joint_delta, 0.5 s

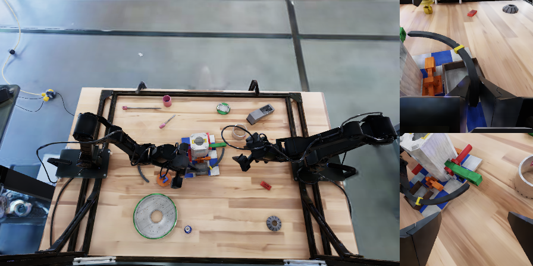R joints 4 67 23 -4 20 46, 37 -168 79, 30 63 -72, 69 -66 -29, 78. L joints -1 111 34 47 5 4, -29 23 41, -11 -86 -50, -99 13 -1, 10. Camera -314 6 1024, 42 0 -91, 1 -100 1

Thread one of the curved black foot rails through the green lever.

R500500500500500500501 L476513520494438466490
